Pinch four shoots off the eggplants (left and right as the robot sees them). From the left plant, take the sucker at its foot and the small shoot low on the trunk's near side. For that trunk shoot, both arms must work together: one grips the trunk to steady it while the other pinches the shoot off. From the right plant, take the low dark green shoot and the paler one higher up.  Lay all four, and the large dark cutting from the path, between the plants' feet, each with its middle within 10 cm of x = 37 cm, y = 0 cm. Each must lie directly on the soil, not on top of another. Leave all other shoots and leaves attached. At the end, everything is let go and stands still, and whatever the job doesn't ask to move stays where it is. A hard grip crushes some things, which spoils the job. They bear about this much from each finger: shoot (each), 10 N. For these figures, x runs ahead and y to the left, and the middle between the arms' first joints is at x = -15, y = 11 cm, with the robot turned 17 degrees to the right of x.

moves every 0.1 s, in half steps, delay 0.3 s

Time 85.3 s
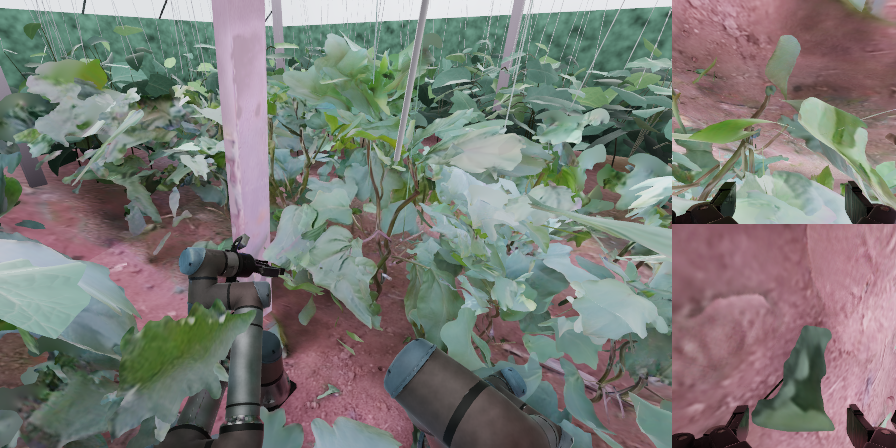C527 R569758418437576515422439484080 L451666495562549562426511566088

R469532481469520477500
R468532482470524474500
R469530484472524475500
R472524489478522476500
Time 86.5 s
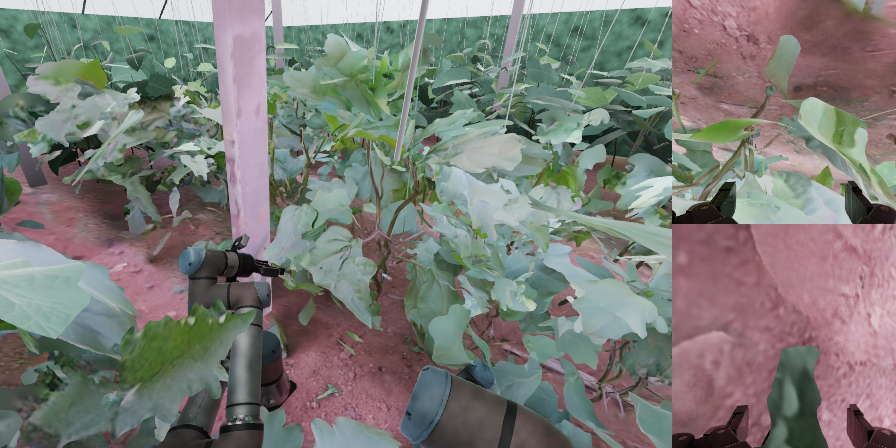C527 R562764414455589506412454511080 L451666495562549562426511566088

hold
hold
R500502500
R498504501
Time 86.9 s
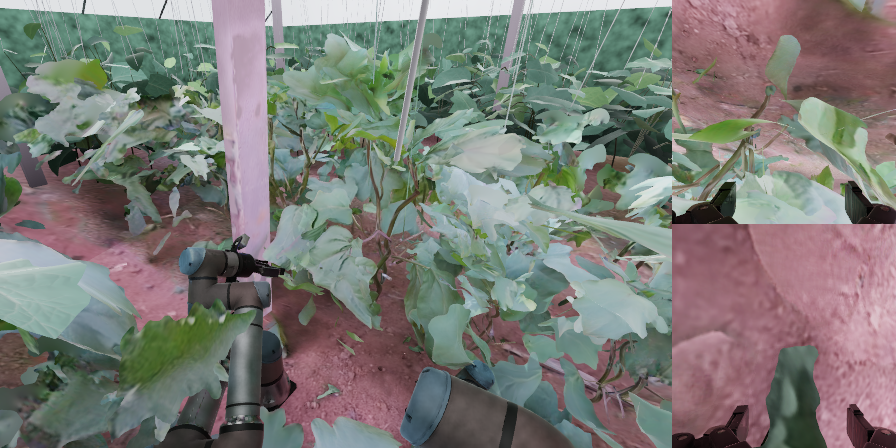C527 R562764414455589506412455511080 L451666495562549562426511566088

R498506501
R497506499
R497508499
R497506499
R497506499
R497506499
R497504499
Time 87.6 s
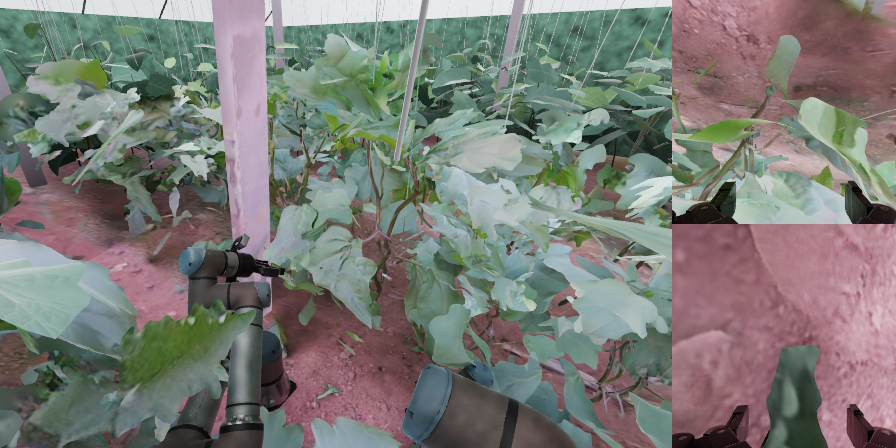C527 R561765414455589506412455511080 L451666495562549562426511566088

R497502499
R497502499498500501484
R498500501498500501484
R498500501498500501484
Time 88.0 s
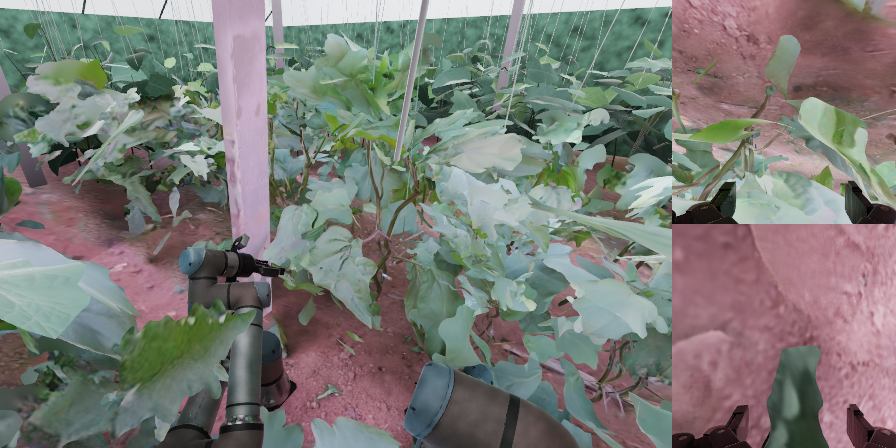C527 R561766414455589506412455511080 L451666495562549562426511566088

hold
hold
R500500500
hold
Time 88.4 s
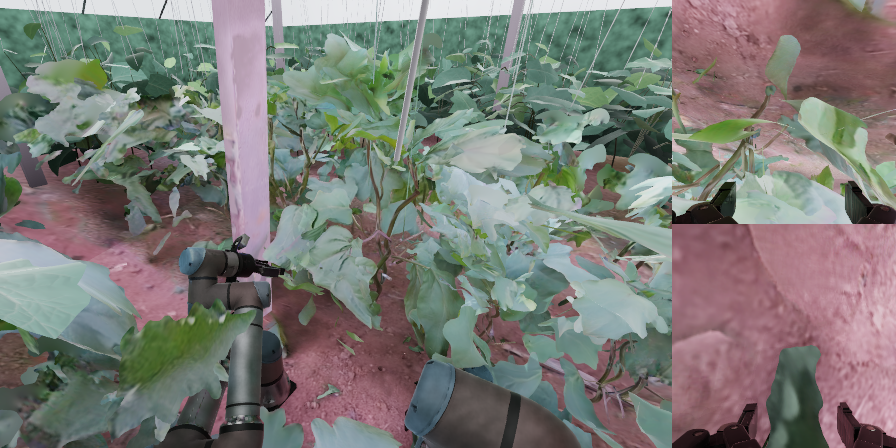C527 R561766414455589505412454511065 L451666495562549562426511566088

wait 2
R500498500502500499512
R500498500501500497512
R500498500501500497512
R500498500501500497512
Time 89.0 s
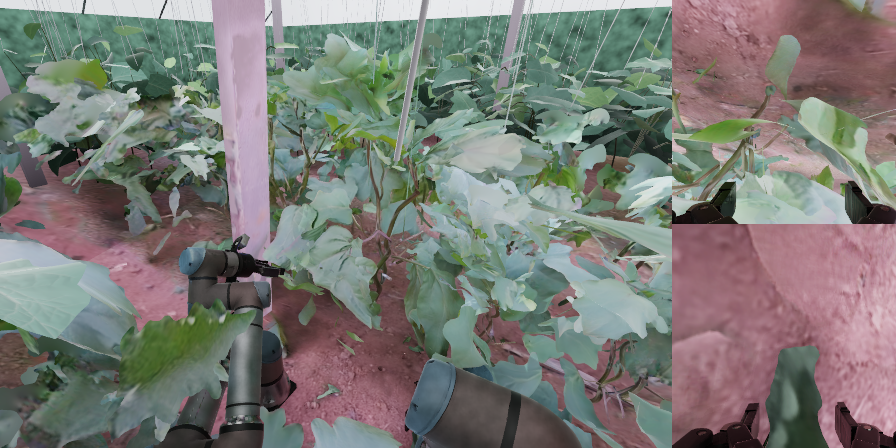C527 R561766414455589505412454512064 L451666495562549562426511566088

R502500499500500500489
R502500499500500500487
R502500499500500500487
R500500500500500500487
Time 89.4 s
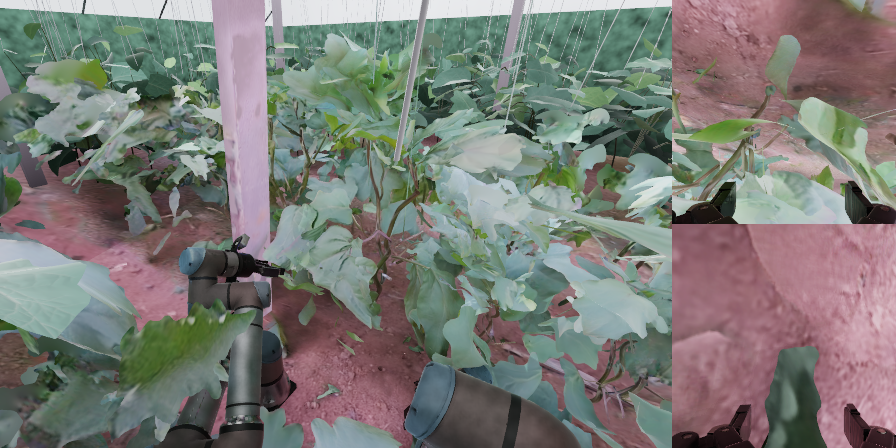C527 R561766414455589506411455511076 L451666495562549562426511566088

hold
hold
hold
hold
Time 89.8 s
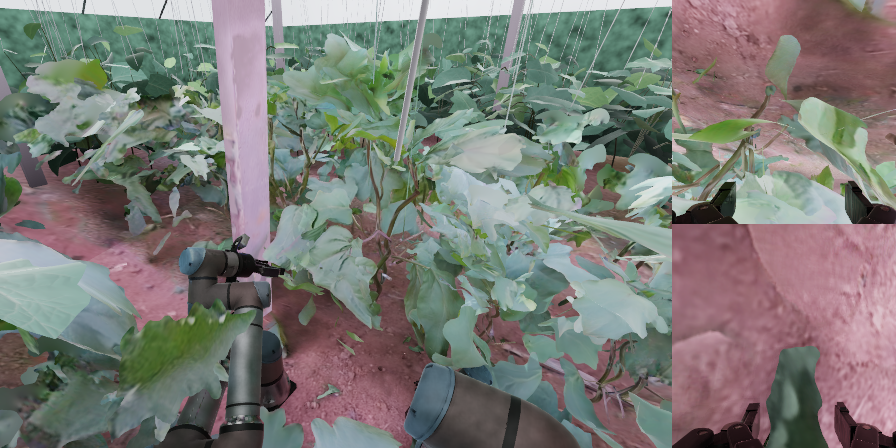C527 R561766414455589506411455511063 L451666495562549562426511566088

R492496505501500509500
R472486520507500526500
R452466544515502550500
R443444571525506567500
R446428588532512574500
R461430585531514565500
R479446565524512546500
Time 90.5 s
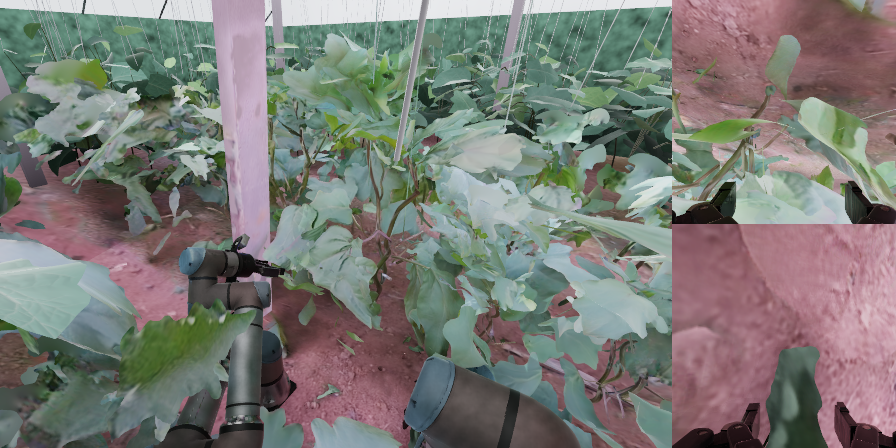C527 R557764417444583508418444510063 L451666495562549562426511566088

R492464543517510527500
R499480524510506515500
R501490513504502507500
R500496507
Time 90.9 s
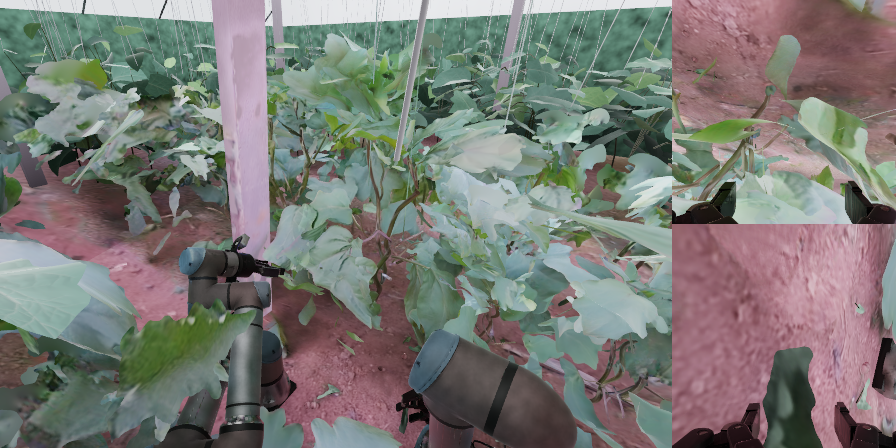C527 R552757425427566519434425506063 L451666495562549562426511566088

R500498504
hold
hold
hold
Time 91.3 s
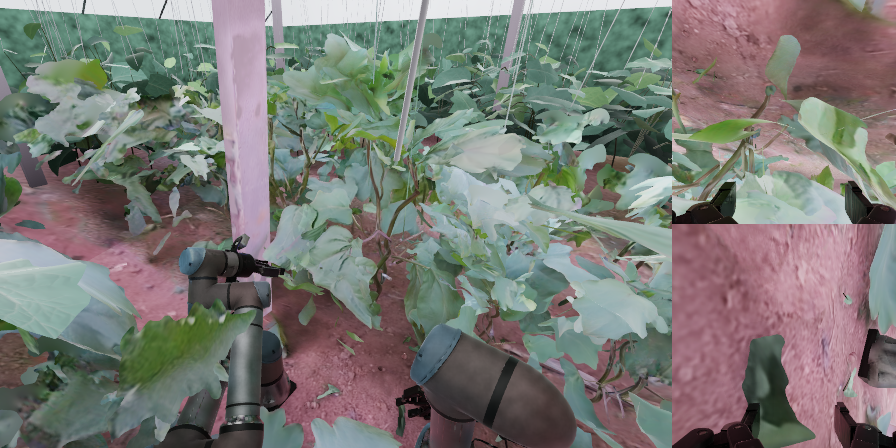C527 R552755428425562522437422505063 L451666495562549562426511566088

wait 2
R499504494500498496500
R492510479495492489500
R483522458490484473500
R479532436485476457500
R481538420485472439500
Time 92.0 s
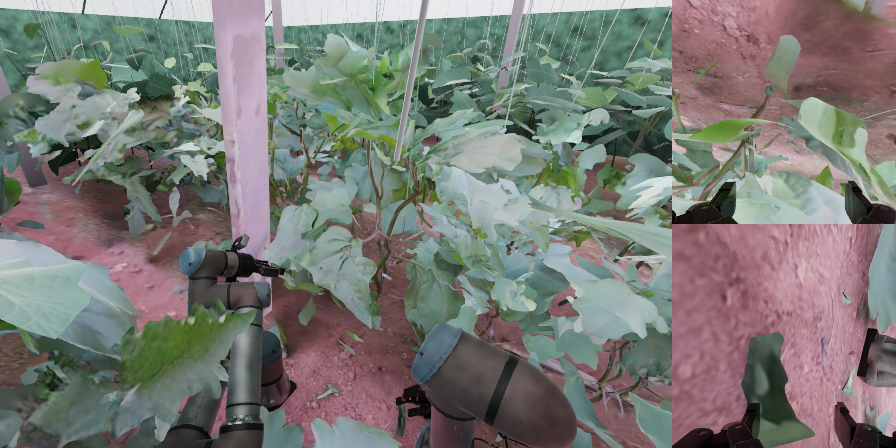C527 R552755428425562522437422504063 L451666495562549562426511566088

R490536416490470424500
R502524423499474411500
R513502442512482405500
R520474464528492405500
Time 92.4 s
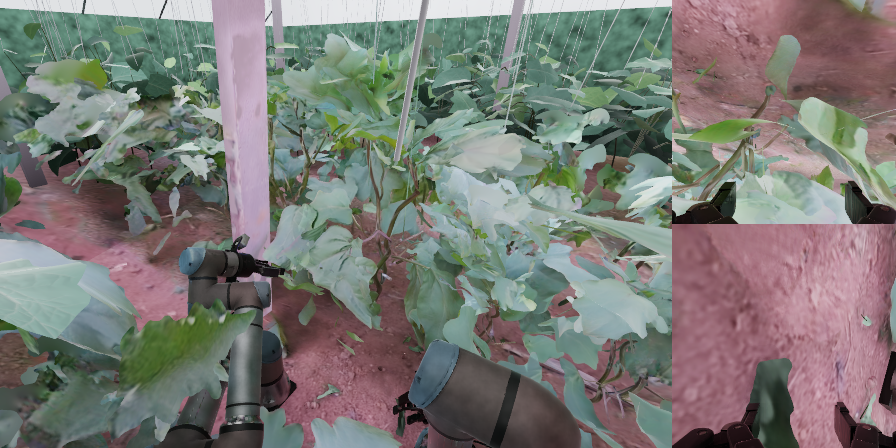C527 R549759420437577510423436501063 L451666495562549562426511566088

R519444486545502413500
R513416501558510426500
R505394511565514443500
R495384515567516460500
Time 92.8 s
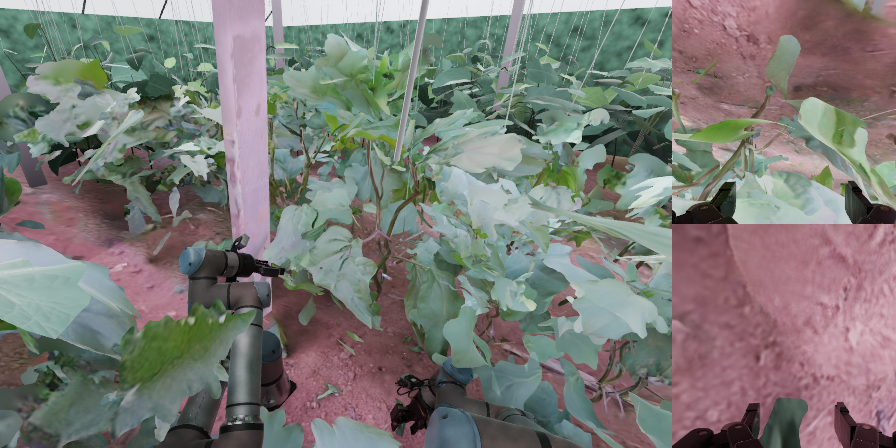C527 R551759413470595510405471492063 L451666495562549562426511566088

R491390513561516476500
R491410508548512486500
R493440504532510494500
R497464502518506498500
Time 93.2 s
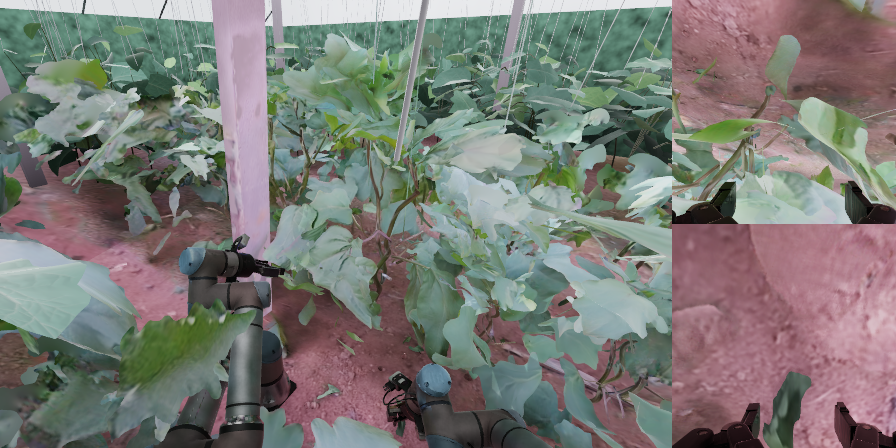C527 R551747414494593536400497493063 L451666495562549562426511566088

R498482501509504499500
R500492500
hold
hold
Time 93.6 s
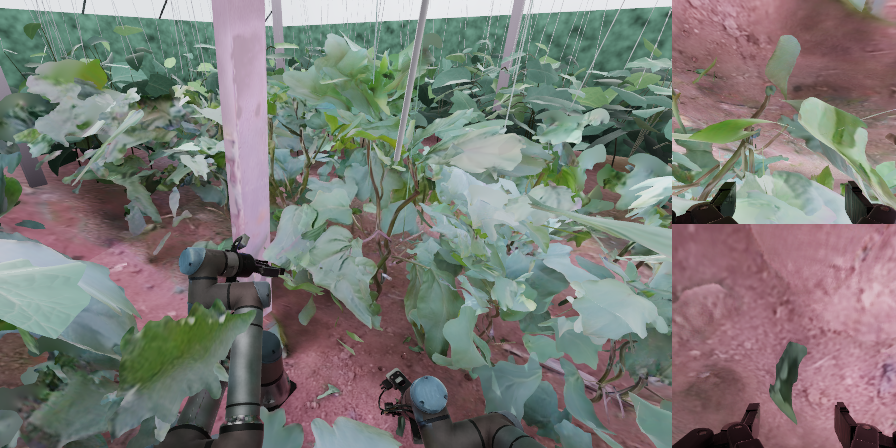C527 R550740415498588548400500496063 L451666495562549562426511566088

hold
hold
hold
R503502501499502498500
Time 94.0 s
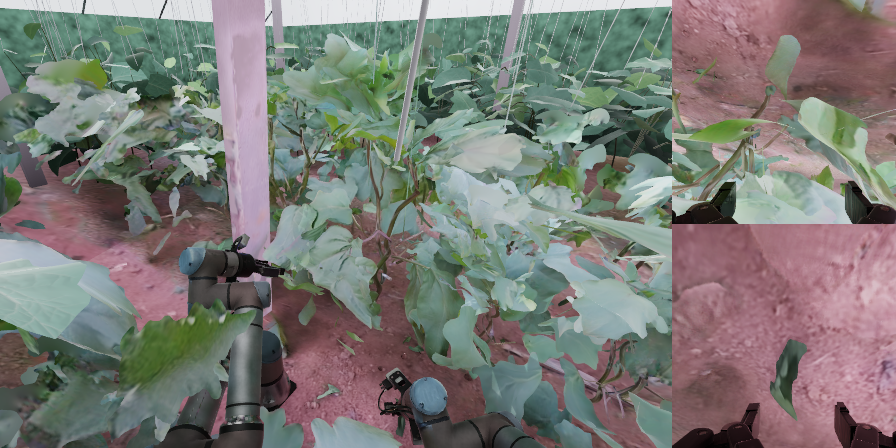C527 R550740415499587549400500497063 L451666495562549562426511566088

R505508504496506493500
R511516510490516485500
R515524517487524475500
R515532528486532466500
R510538539489536455500
R501544547496538448500
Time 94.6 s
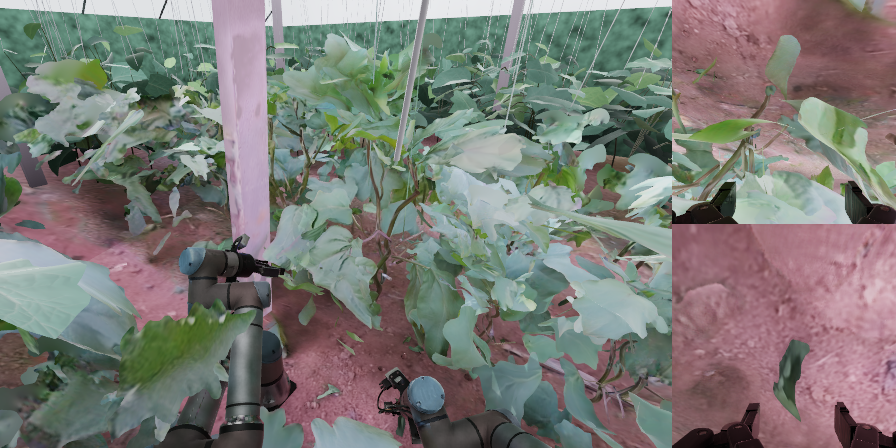C527 R551741415504588547400504501063 L451666495562549562426511566088

R486546553507534444500
R471548556516530443500
R459546552523522446500
R454540543525514454500
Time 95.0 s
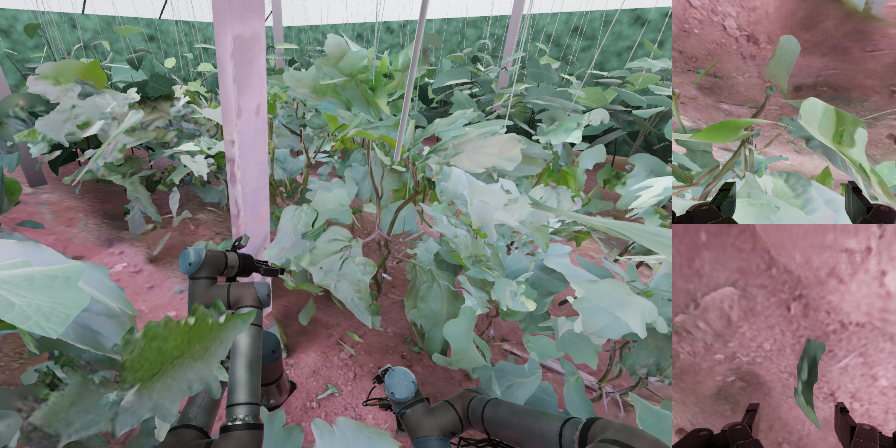C527 R553744419523588541403519514063 L451666495562549562426511566088

R459532533523508465500
R471522521516504476500
R481514512510502486500
R490508504505500492500
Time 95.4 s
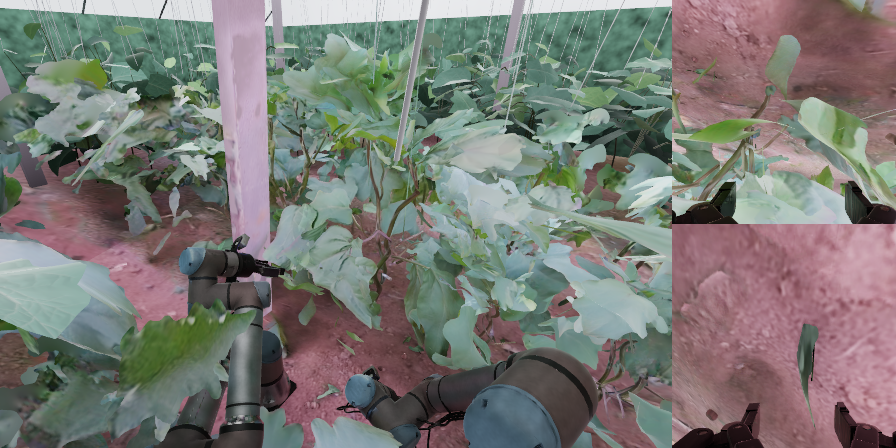C527 R548750426548576544412540527063 L451666495562549562426511566088

R496506500
hold
hold
hold
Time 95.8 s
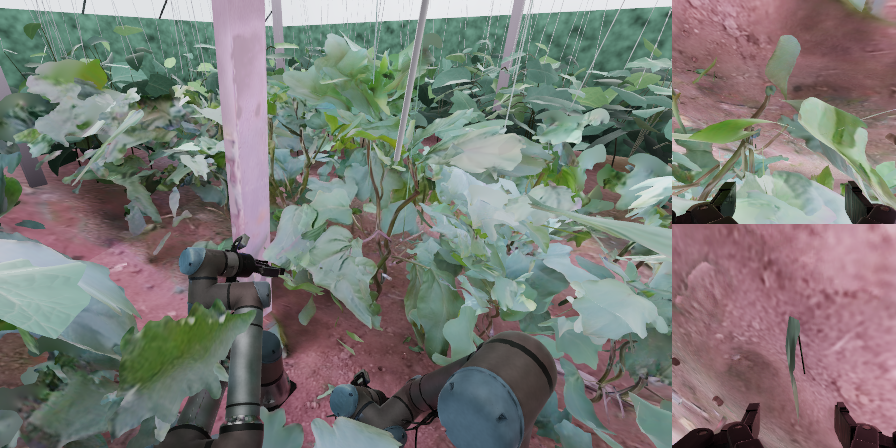C527 R546751428553571547415544529063 L451666495562549562426511566088

hold
hold
hold
hold
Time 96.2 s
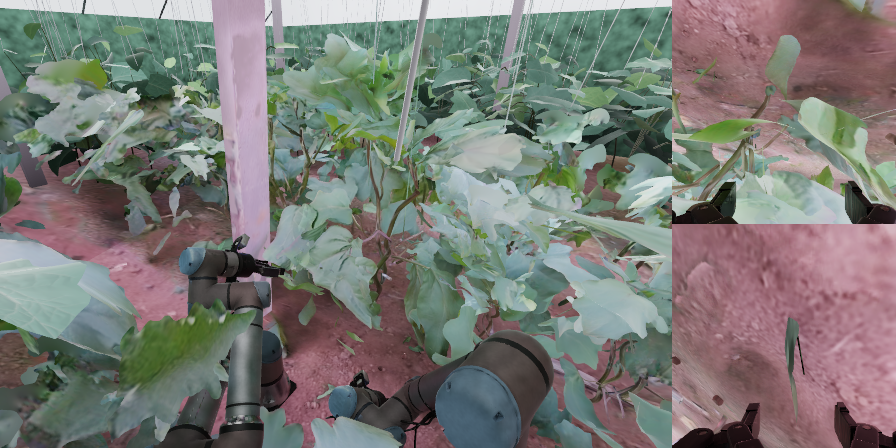C527 R546752427553570547415544529063 L451666495562549562426511566088

R503502501500502500460
R503504501500502500460
R503504501500502500460
R504506500
R504508500499502498463
R504508500499500498479
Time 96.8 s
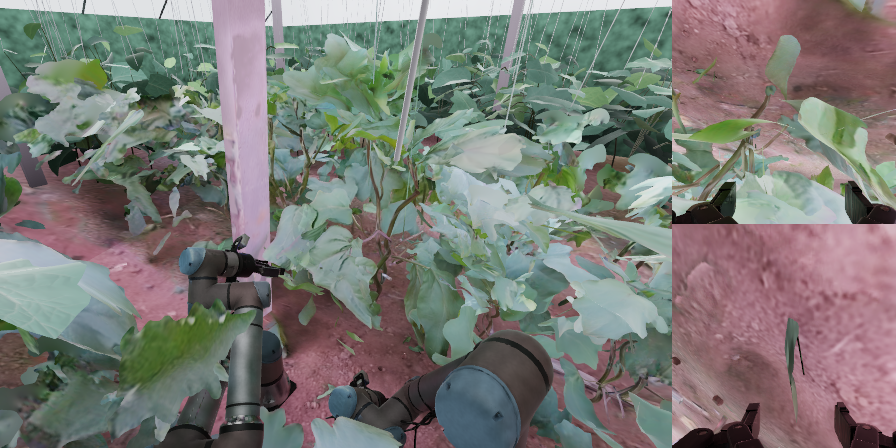C527 R546752427553570547415544529049 L451666495562549562426511566088

R504508500499500498488
R503506501501500497488
R504506500
R504506500
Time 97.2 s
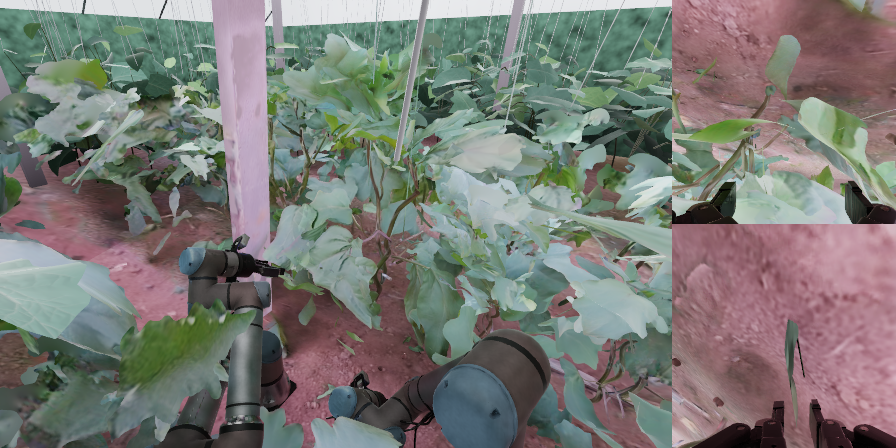C527 R546753427554570547416545530018 L451666495562549562426511566088

R503506498
R503508498499502498500
R502506499
R502506499
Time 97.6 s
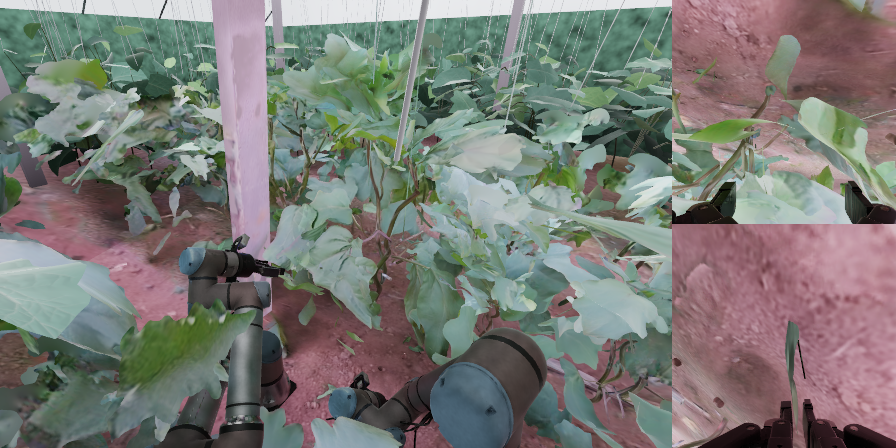C527 R547754427554570547416545530011 L451666495562549562426511566088

R502506499
R503506501501502497500
R503506501
R503504501
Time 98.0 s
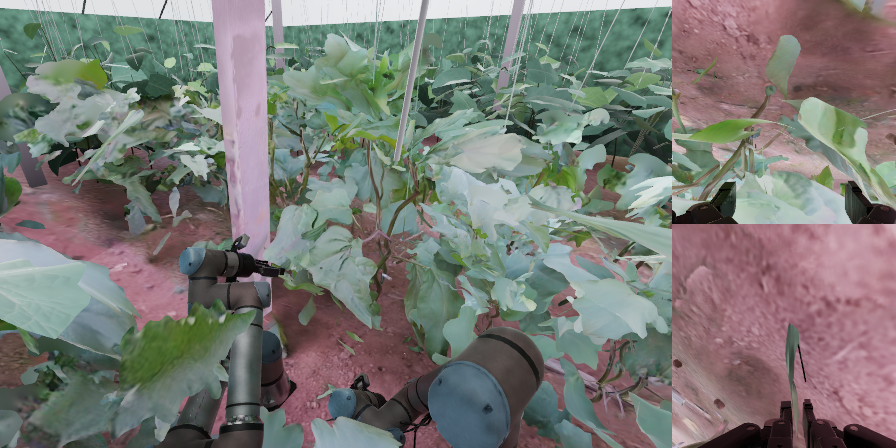C527 R547754427555570546416546530011 L451666495562549562426511566088

hold
hold
hold
hold
